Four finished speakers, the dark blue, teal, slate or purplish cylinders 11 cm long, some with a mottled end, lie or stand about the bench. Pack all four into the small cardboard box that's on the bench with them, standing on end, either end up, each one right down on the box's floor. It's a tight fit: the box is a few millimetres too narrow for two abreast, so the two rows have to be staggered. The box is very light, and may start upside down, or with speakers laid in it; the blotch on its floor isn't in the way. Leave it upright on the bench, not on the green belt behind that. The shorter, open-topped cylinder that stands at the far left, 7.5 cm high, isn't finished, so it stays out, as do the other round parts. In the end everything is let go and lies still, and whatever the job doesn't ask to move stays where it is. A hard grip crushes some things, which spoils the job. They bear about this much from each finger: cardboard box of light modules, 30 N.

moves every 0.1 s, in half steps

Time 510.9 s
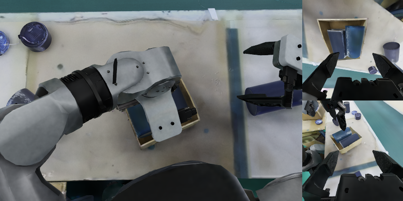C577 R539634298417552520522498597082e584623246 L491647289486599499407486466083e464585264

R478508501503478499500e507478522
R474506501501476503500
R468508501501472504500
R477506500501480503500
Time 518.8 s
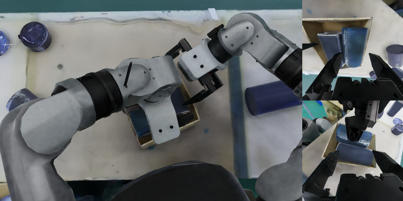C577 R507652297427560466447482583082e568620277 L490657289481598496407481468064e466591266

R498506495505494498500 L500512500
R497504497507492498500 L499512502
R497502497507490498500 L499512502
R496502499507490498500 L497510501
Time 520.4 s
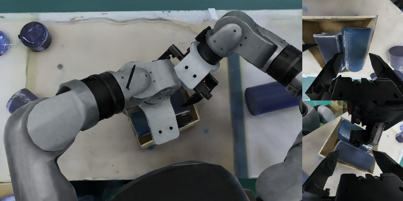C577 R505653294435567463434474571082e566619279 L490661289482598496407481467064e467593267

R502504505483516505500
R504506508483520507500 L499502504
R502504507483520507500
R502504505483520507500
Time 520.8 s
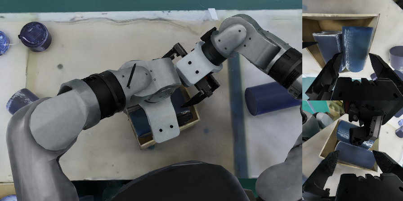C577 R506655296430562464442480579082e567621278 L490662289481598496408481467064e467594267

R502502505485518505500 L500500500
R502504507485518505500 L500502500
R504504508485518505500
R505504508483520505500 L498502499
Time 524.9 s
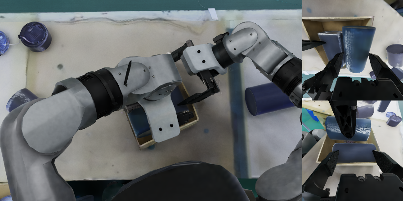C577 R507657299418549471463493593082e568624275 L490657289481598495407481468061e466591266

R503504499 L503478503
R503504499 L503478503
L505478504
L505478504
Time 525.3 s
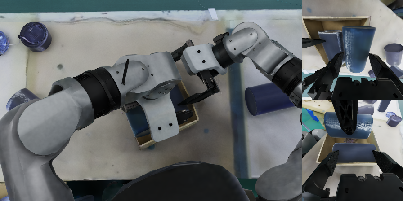C577 R507657299418549471464493593082e568624275 L489655289480598495408480467061e466590266

L508480503
L508480503
L508482503
L508482503
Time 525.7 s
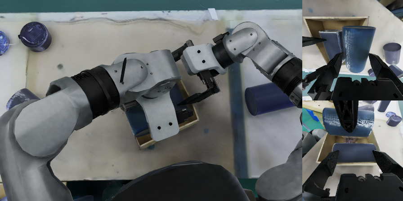C577 R507657299418549471464493593082e568624275 L489654289480598495408480467061e466589265

L509482503e510482497
L509482503e510480495
L508484503
L508486503
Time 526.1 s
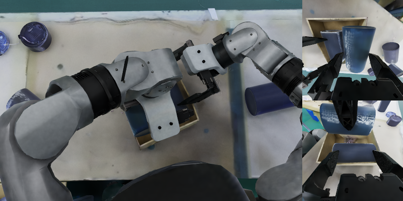C577 R507657299418549471464493593082e568624275 L489652289480598495408480468061e467587265

L507484505
L507482505
L506482506
L506486506
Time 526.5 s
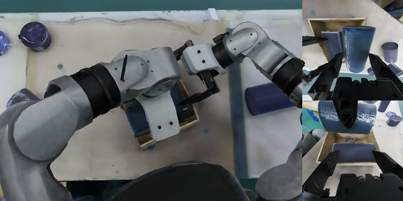C577 R507657299418549471464493593082e568624275 L489651289480598495408480468061e466586265

L507488505
L507490505
L507490505
L509490505
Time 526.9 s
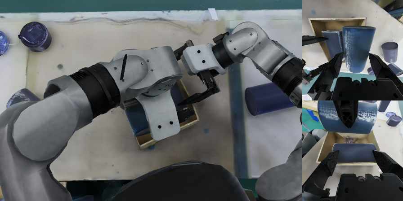C577 R507657299418549471464493593082e568624275 L490650289481598495407480468061e466586265

L507492505
L503494503
hold
hold
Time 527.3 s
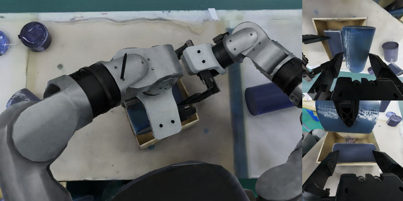C577 R507657299418549471464493593082e568624275 L490649290482598496407481467061e466585264

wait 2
R499500497 L491498495
R495500496 L482496491501500498490
R493500495 L472498488501500496490
R491498495 L471502487501500496490
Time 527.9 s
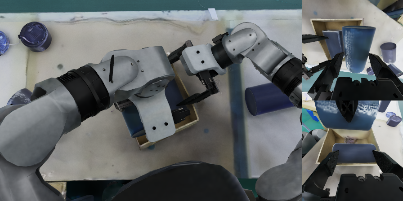C577 R507657299418549472464493593082e568624275 L487648288484599495407484466061e463584263

R491498495 L469502487503502497490
R489498494 L469502487
R491498495 L472502488503502499490
R489500494 L474504489503502499490
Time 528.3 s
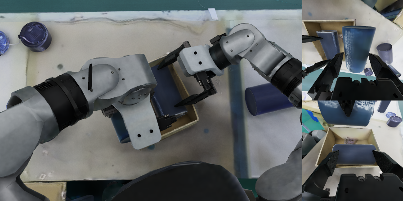C577 R506657299418549472464493593082e568624275 L483648286486599496407485466061e458582261

R489500494 L472506490503502497490
R488500493 L469506487503504497490
R488500493 L467506486503504497490
R488500493 L467506484503504497490
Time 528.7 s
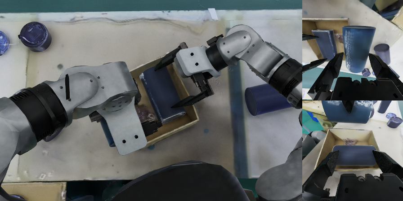C577 R504657298418549472464494593082e568624275 L477648284489599498407489465061e452582257

R489500494 L475506487
R488500493 L477512487501504498490
R486500493 L476518489501504496490
R484500492 L472522488
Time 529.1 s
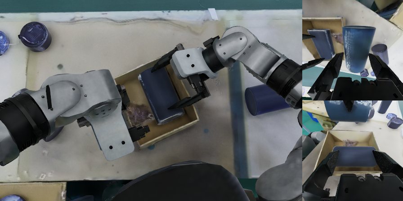C577 R502657297418549472464494593082e567624275 L473649282491600500407492465061e448581254

R486500493 L472524484501504496490
R486500493 L474524484
R488500493 L478530486501504498490
R488500493 L485536488499504497490
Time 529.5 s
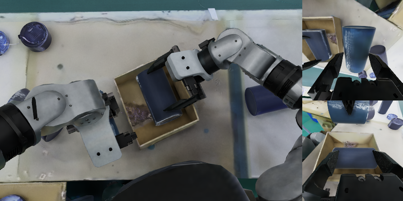C577 R500657297418549472464494593082e567625275 L468653280494600501406494465061e444583251

R487500495 L489538490
R488500493 L488538491501502498490
R488502493 L488538493
R488502493 L491540495
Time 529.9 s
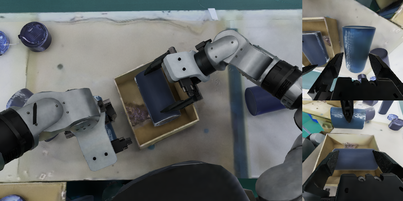C577 R498657296418549472464494593082e566625276 L466659279495600501406496466061e443586251

R489502494 L495540496
R491502495 L499540497
R493502495 L498538499
R495500496 L501530498
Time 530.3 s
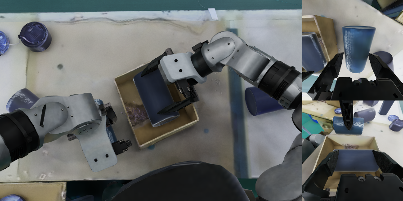C577 R497657295418549471464494593082e565625276 L466664279495600500406496466061e443590253

R497500497 L499524497
R499496497 L499518497
R498492499 L499516497
R498480499 L501512498
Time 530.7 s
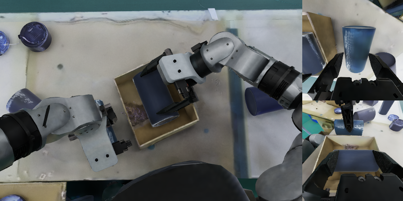C577 R497657295418550472465494593082e565625276 L466666279495600501406496466061e443591254

R500470500 L501510496
R498460499 L501508496500502500520
R492450499502498505500 L500508494500502500520
R489444502504498508500 L500508494498502499514
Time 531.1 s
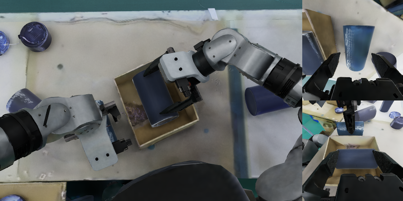C577 R498654295420553471465497594082e567623276 L466667279495600502406496465078e443591254

R488444504505496508500 L501508492
R490456505505496508500 L501506492
R490456503505496508500 L503508492502502501500
R490456503504498508500 L503512491
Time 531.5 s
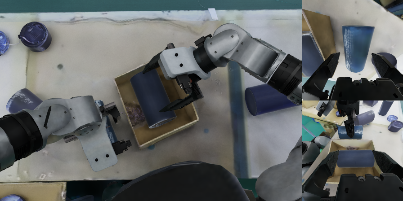C577 R498650295420552471465497594082e568621277 L466668279495600502406496466079e443592254

R490454503504498508500 L504512489504500501500
R490456503505498508500 L502510490505500504500
R490458503506496506500 L503510492
R490458503506496506500 L501510492
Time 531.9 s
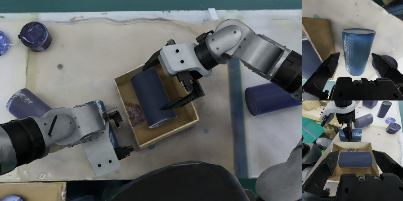C577 R498646295420552471465497594082e568619277 L466669277494600505406496466079e443593254

R490460503505496508500 L501510492503500503500
R493466502504498508500e500500500 L501508492
R490468503505498508500 L501510492503500503500
R490470503506498506500 L501510492503500503500
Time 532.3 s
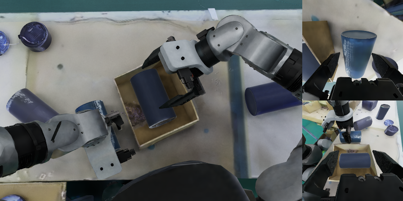C577 R498644295419551471465498594082e568618278 L467670277493600506406496465079e443594254

R493474502506496506500 L501510492
R493474502506496506500 L501508492503500503500
R492472504506496506500 L501508492
R490472503506498506500 L502508490503500503500
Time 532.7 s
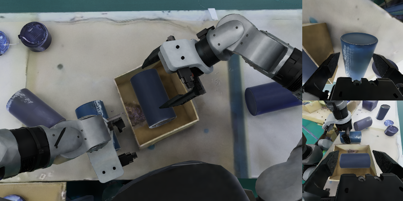C577 R498643295420552471465498594082e568618278 L467672275492599509406495465079e443595255

R490472503506498506500 L501508492
R492472504506498506500 L501508492
R492472504506498506500 L501508492501500503500
R492472504506496506500 L502508490503500503500
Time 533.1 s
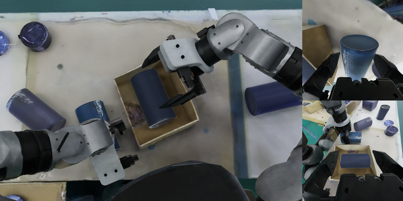C577 R498642295420552471465498594082e568618278 L468673275491599510407495464079e443596255

R492472504505496508500 L502508490
R492474504505498508500 L501508492
R492474504506498506500 L499506491501500503500
R492476504506498506500 L500504494
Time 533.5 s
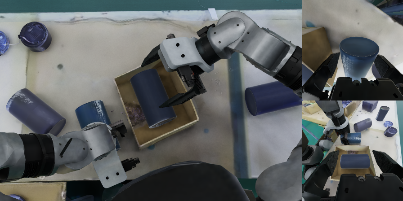C577 R498641295420552471465498594082e568617278 L468674274490599512407495464079e443597255

R493478502506498506500 L500502494
R493478502506498506500 L499502496
R493478502506498506500 L500502494
R493480502506498506500 L499502496
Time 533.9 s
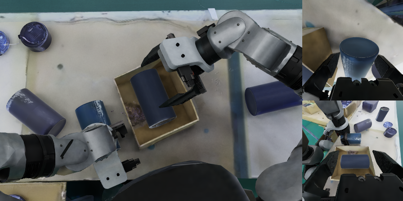C577 R497640295419552471464497593082e569617278 L468674273489599512407494464079e443598256

R495484502504498506500 L499502496
R495488502
R497494501
hold
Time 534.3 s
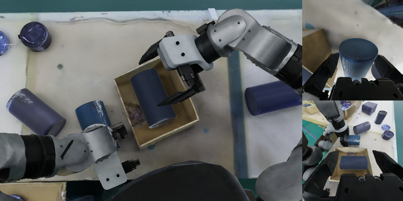C577 R497638295418550471464494593082e568617278 L468674273489599512407494464079e443598256

hold
hold
hold
L500502500499500502495
L501504498499500502495
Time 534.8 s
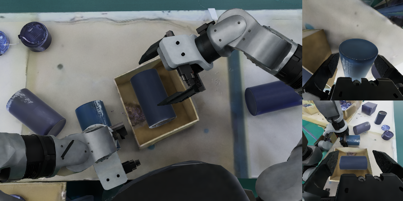C577 R497638295418550472464494593082e568617278 L468674273489599512407493465076e443598256

L500502500499500502471
L497500501502500501474
L497500501500500500485
L497500501500500500486
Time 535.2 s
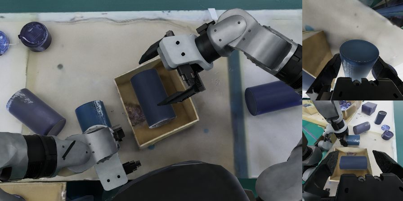C577 R497638295418550472464494593082e568617278 L468675273488599512407493465063e444598256

L497500501500500500486
hold
L499490502
L499482502
L499456502
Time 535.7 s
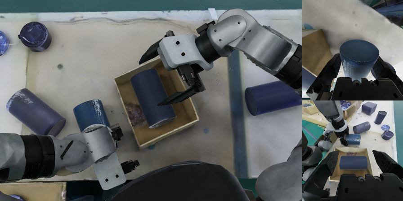C577 R497638295418550472464494593082e568617278 L467673273488599512407493465063e443596255

L504434499
L507414498
L508406495
L509424493
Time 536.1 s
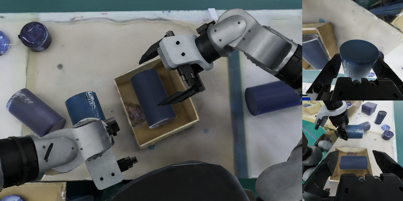C577 R497638295418550472464494593082e569617278 L467659274487598513407493464063e441587250

L509444493
L509472493
L507486498
L506496500
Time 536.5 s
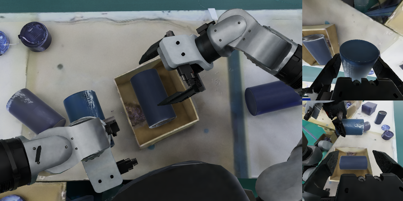C577 R497638295418550472464494593082e569617278 L467654273488599511407493465063e441584247

L503496503
L503496503
L504496501
L504496501
